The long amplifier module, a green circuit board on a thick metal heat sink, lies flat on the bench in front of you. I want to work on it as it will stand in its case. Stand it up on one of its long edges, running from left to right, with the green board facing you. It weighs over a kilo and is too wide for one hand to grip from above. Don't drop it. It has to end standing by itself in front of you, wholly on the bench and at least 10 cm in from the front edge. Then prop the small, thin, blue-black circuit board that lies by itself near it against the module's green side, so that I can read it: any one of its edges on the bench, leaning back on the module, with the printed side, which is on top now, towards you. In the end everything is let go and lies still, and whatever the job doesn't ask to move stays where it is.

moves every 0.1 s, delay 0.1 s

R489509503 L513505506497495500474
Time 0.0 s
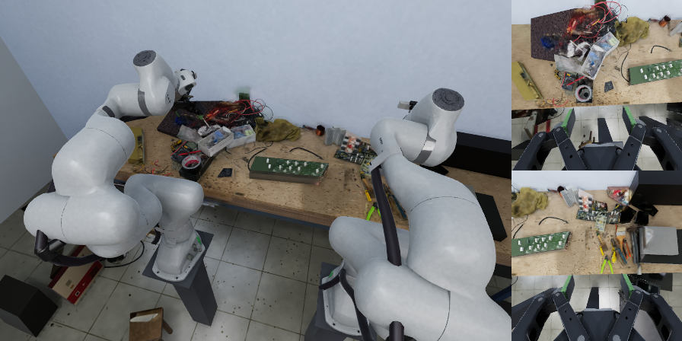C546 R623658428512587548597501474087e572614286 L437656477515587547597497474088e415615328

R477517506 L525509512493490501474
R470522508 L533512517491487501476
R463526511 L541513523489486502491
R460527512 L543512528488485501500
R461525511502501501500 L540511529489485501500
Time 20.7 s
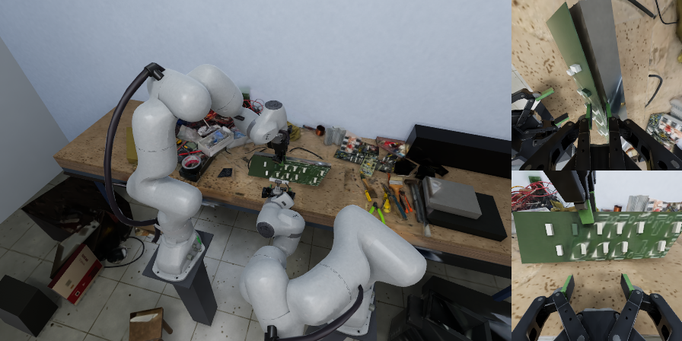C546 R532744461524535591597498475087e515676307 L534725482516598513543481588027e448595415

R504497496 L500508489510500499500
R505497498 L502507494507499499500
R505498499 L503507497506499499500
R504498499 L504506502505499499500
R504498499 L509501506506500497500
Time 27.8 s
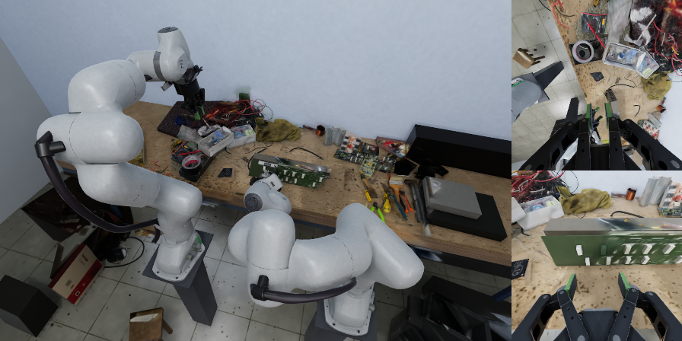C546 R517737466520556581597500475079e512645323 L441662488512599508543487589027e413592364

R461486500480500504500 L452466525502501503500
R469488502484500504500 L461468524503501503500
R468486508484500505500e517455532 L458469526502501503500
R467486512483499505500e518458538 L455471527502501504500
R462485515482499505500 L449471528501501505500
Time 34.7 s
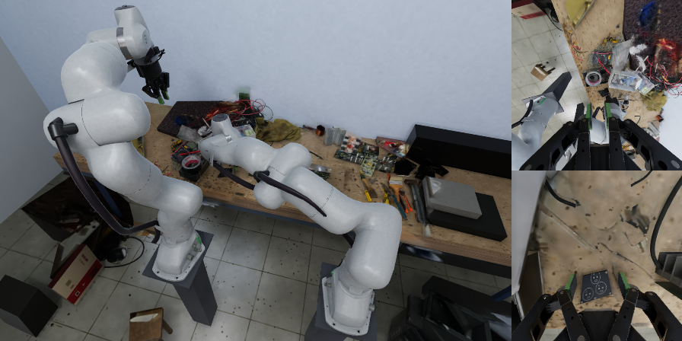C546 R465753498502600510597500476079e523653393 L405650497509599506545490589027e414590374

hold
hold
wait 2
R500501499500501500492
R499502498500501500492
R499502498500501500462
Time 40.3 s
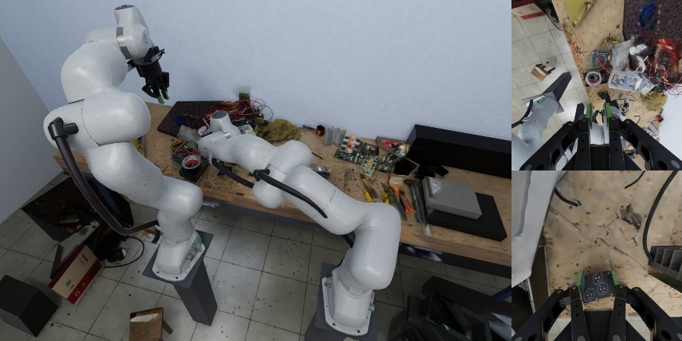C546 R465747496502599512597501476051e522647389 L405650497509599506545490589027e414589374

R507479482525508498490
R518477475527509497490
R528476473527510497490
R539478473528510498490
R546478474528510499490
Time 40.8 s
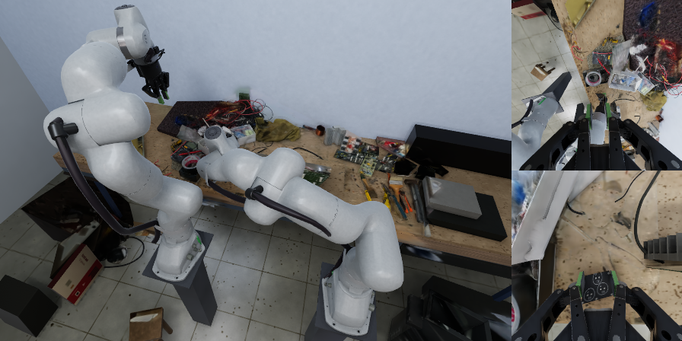C546 R465742491506591542596506473051e515640369 L405650497509599506545490589027e414589374

R552480476528510499490
R554479478529510499490e486517422
R541481488523508499490e489519441
R540480494525507499490
R539480499527507500490
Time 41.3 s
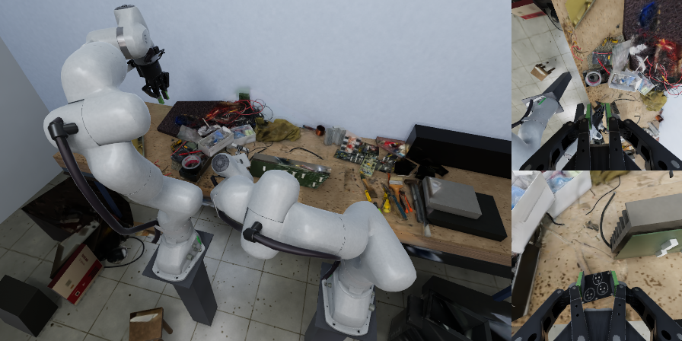C546 R481740480512577563594512468051e511638345 L405650497509599506545490589027e414589374

R531481504524506501490
R531481505526506500490
R527479506526506501490
R525478507527506501490
R522477509527505501490
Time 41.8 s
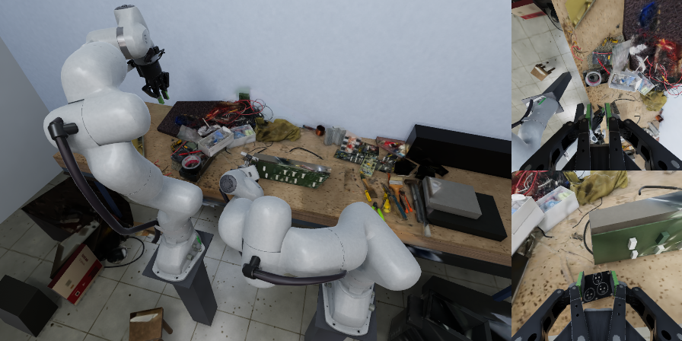C546 R493740476518563575592516465051e509649332 L405650497509599506545490589027e414589374

R517476510526504501490
R513474512525503501490
R509473512523502502490
R506473512521501502490
R505473512523502502490
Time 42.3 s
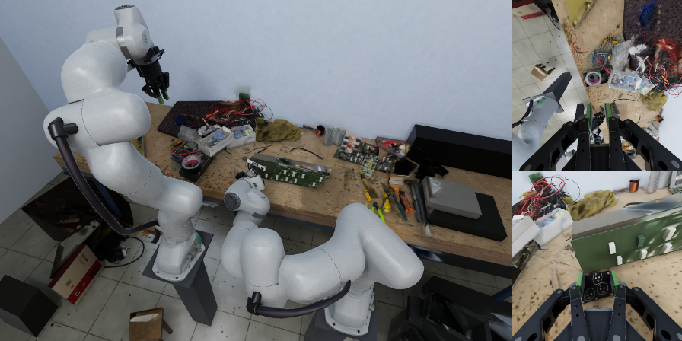C546 R501741476523548584591520463051e509667321 L405650497509599506545490589027e414589374

R504474511525502502490
R504474511527503502490e522581474
R500475510523502501490e520568479
R497475510519500501490
R494475510514499501490
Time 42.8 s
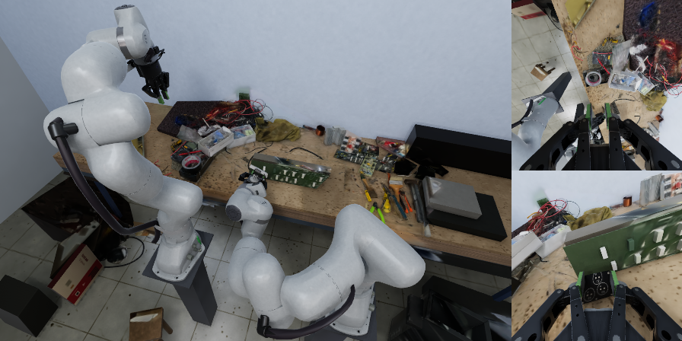C546 R505740477527533590589526464051e512683315 L405650497509599506545490589027e414589374

R492476509510499502490
R490477507508499502490
R489478506507499502490
R491482505507499502490
R494489503505499501490
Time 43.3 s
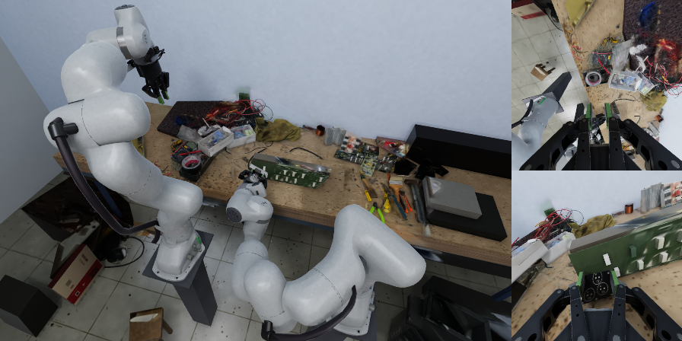C546 R504737478526528592589529466051e514688314 L405650497509599506545490589027e414589374

R500495503504500499490
R506499504503500497490
R509499506503500496490
R510499508503500496490
R511499508502500496490
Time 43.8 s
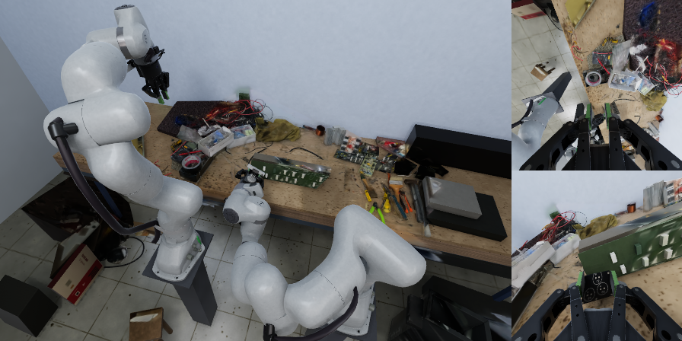C546 R500735477525527593588533467051e514688313 L405650497509599506545490589027e414589374

R510499508502500496490
R510499507502500496490
R509499507502500497490
R509499506502500497490
R508499506501500497490
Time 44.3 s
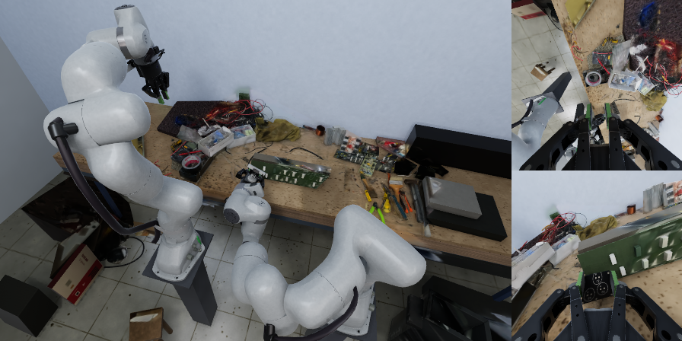C546 R501734478525526593589533467051e515689313 L405650497509599506545490589027e414589374

R507499505501500497490
R506499504
R504499503
R503499502
R502499502
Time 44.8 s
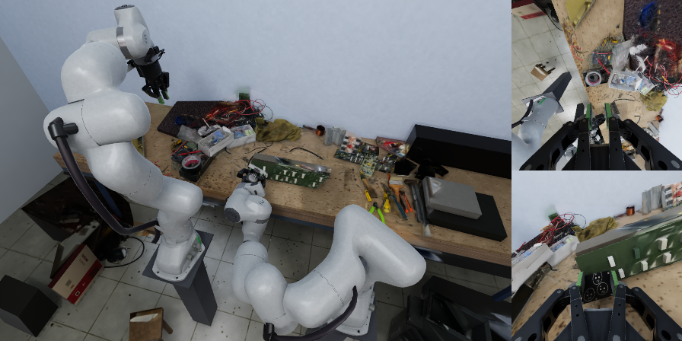C546 R503734478526526593589532466051e514690313 L405650497509599506545490589027e414589374

R502499502
R502499502
R502499502
R502499502
R502499502
R502500502
R503500502
R503500502
R504504506
R505507509502500499490
R505510512503500499490
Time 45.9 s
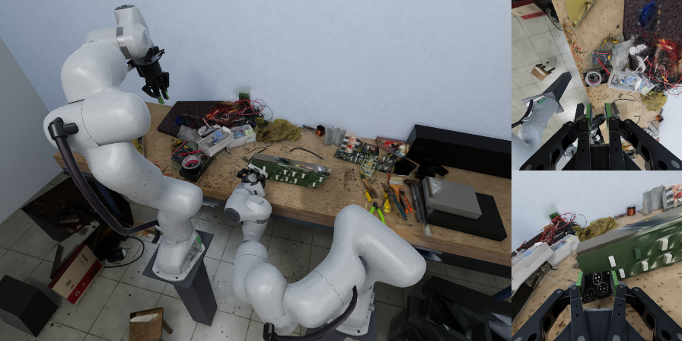C546 R502735478526526593589531467051e514690314 L405650497509599506545490589027e414589374

R506511514503501499490
R506509514503501500490
R506508514
R506507514
R506507513e496502514
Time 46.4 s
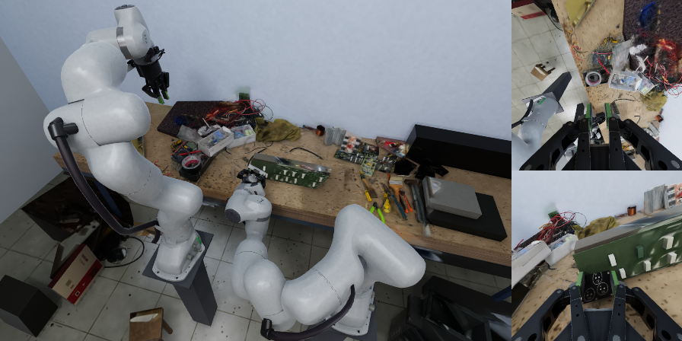C546 R503737481526524593590530467051e513690316 L405650497509599506545490589027e414589374

R506506512e496501513
R505505512
R502503509
R499502506
R498501504
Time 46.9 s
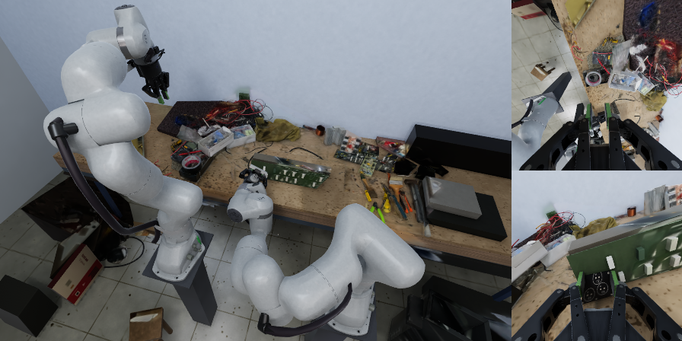C546 R505739483526523594590529468051e512690319 L405650497509599506545490589027e414589374

R498500504
R500500504
R501499504
R501498504
R501498503
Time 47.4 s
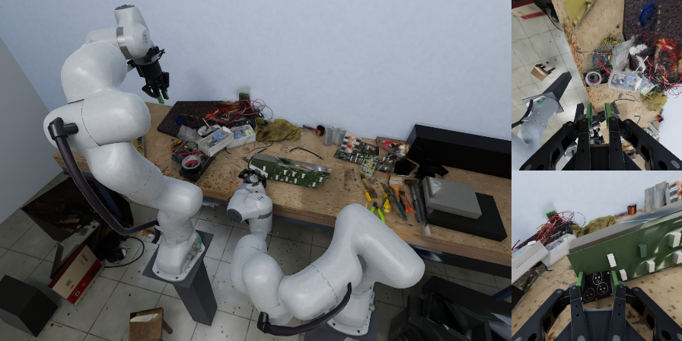C546 R504740483526523594589531467051e512690320 L405650497509599506545490589027e414589374

R502498503
R502498502
R503498502
R503499502
R503499502
R503499501
R503499501
R503499501
R503499501
R503499501
R503501501
R502503501
R502503501
R502504501
R502504501
R502504501e499499502
R502504501501500499514e499499502
R502504501500500500514
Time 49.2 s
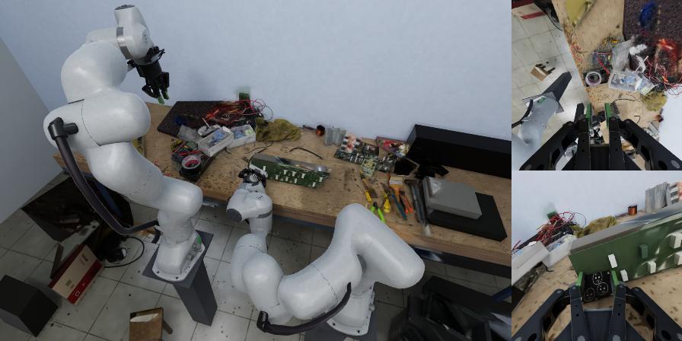C546 R504740484526523594589531468051e512690320 L405650497509599506545490589027e414589374

R501503500500500500514
R500502499500500500506
R498502497
R498502497
R498501497
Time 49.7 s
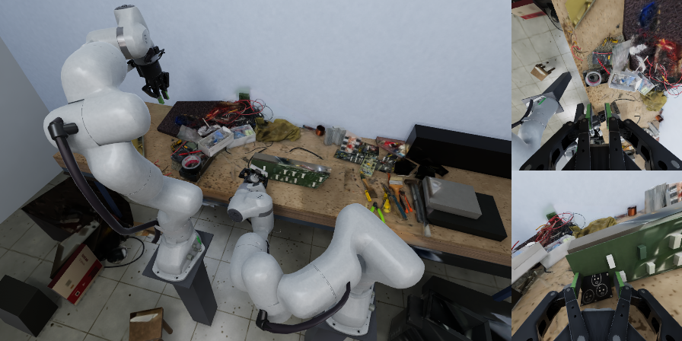C546 R505740485526522594589531468065e512690321 L405650497509599506545490589027e414589374

R498501497
R499501498
R499500498
R500500498
R499499494
R498498489
R495494479
R494489470
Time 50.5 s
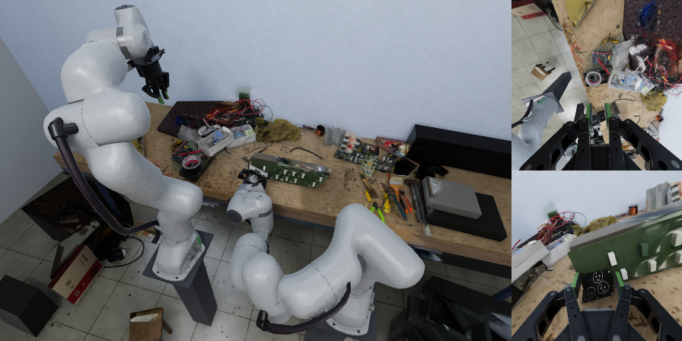C546 R503741484525522594590531468065e512690320 L405650497509599506545490589027e414589374

R493482460e508474463
R492478454e510467459
R489477453498501503500
R486481458496501506500
R482486460494501508500
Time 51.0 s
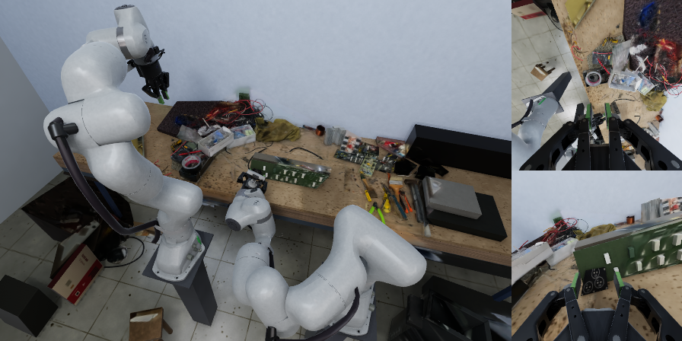C546 R504735475527515595592526470065e516690311 L405650497509599506545490589027e414589374

R480491461493501509500
R479495462492501509500
R478498462491501510500e500444481
R478501463490501510500e499442484
R479504464489501511500
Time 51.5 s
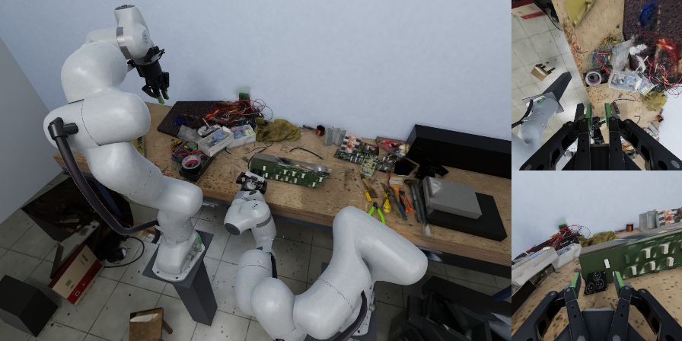C546 R503729470526510596593525472065e519689305 L405650497509599506545490589027e414589374

R479506463487502512500
R479507462486502512500
R479508461486502512500
R480510462485502512500
R482513464485502512500e495431490
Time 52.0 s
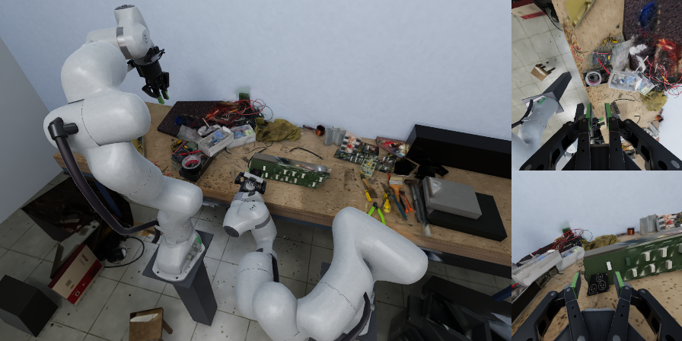C546 R502726468526507596593525473065e520689302 L405650497509599506545490589027e414589374

R483515467484503512500e493431492
R485516468484503513500
R484516468483503513500
R484517468483503513500
R483517468483503513500
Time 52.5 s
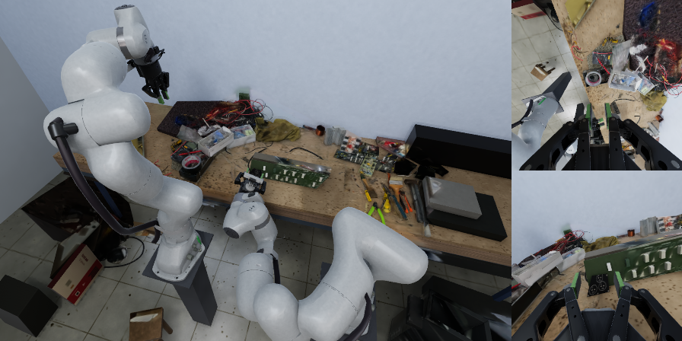C546 R502725467526505597593525474065e521689301 L405650497509599506545490589027e414589374

R480518469483502512500
R477518470484501512500
R476518472485500511500
R476516475487500510500
R478514478488500509500
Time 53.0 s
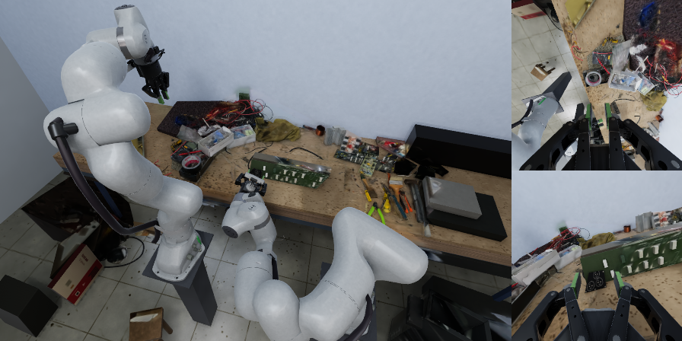C546 R502726465528511595592527470065e520682300 L405650497509599506545490589027e414589374

R480512481490500509500
R483510485492500507500
R487508488494500506500
R491505492496500504500
R494503496498500503500
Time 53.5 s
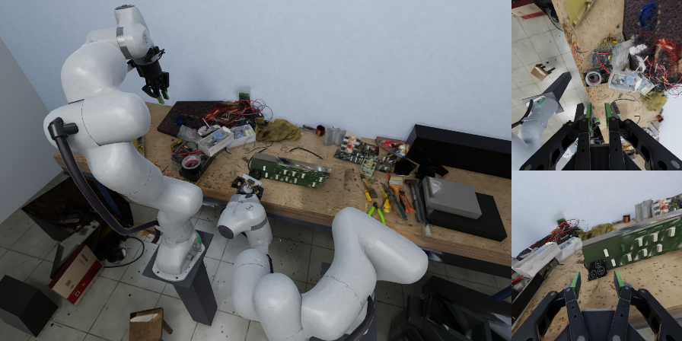C546 R499728461527520594590529468065e519674300 L405650497509599506545490589027e414589374

R497502499
hold
R500500503
R500500503
R500500503
R500500502
R499500502
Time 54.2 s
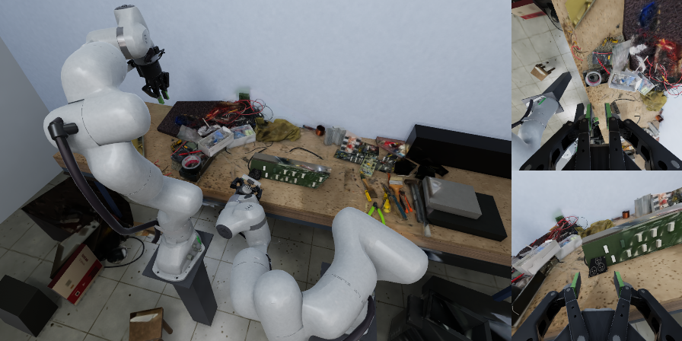C546 R497729459527523593589531467065e519671300 L405650497509599506545490589027e414589374

R499500502
R499500502
R499500502
R499500501
R498500501
R498500501
R498500501
R498500501
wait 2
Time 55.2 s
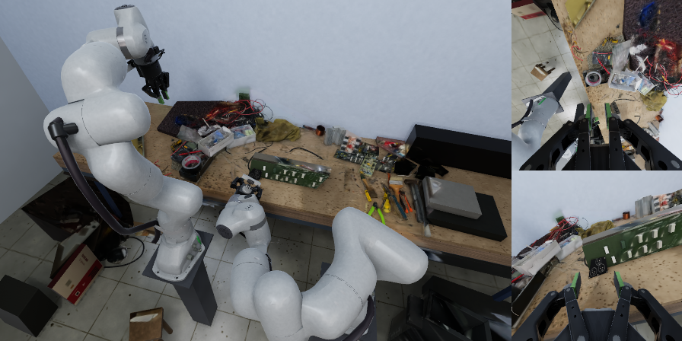C546 R497729460527522594589531467065e519672300 L405650497509599506545490589027e414589374

hold
hold
hold
hold
hold
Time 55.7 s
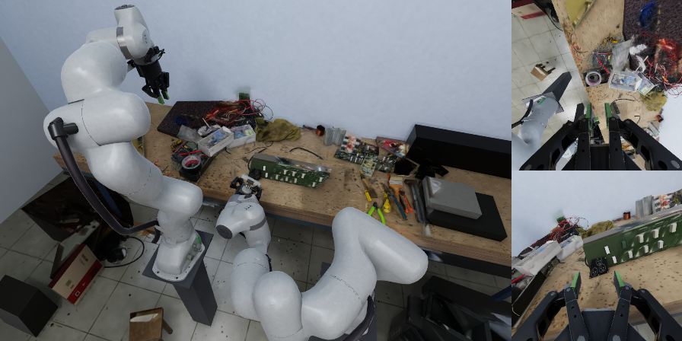C546 R497729460526522594589531468065e519673300 L405650497509599506545490589027e414589374

done
